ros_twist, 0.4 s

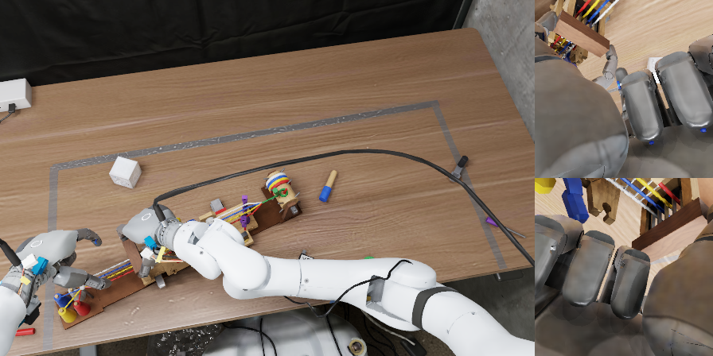R 438 278 121, -9 17 -98, -95 -30 4, 73, tips -72 -121 234, -71 -211 234, -30 -145 134, -9 -147 131, 10 -153 122. L 402 344 200, -8 -25 -96, 97 20 -14, 78, tips -72 124 225, -72 217 225, -30 153 127, -9 155 123, 10 161 115. Camera 47 80 1131, 46 -9 -88, -19 -98 0

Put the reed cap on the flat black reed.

right_twist: {linear: {x: 0.001, y: -0.001, z: -0.013}, angular: {x: 0.00, y: 0.00, z: 0.00}}
right_gripper: {position: 0.030}
right_thumb: {thumb_x: 0.000, thumb_y: 0.000, thumb_z: 0.000}
right_index: {index_x: 0.000, index_y: 0.000, index_z: 0.000}
right_middle: {middle_x: 0.000, middle_y: 0.000, middle_z: 0.000}
right_ring: {ring_x: 0.000, ring_y: 0.000, ring_z: 0.000}
right_little: {little_x: 0.000, little_y: 0.000, little_z: 0.000}
left_twist: {linear: {x: 0.000, y: 0.000, z: 0.000}, angular: {x: 0.00, y: 0.00, z: 0.00}}
left_gripper: {position: 0.080}
left_thumb: {thumb_x: 0.000, thumb_y: 0.000, thumb_z: 0.000}
left_index: {index_x: 0.000, index_y: 0.000, index_z: 0.000}
left_middle: {middle_x: 0.000, middle_y: 0.000, middle_z: 0.000}
left_ring: {ring_x: 0.000, ring_y: 0.000, ring_z: 0.000}
left_little: {little_x: 0.000, little_y: 0.000, little_z: 0.000}
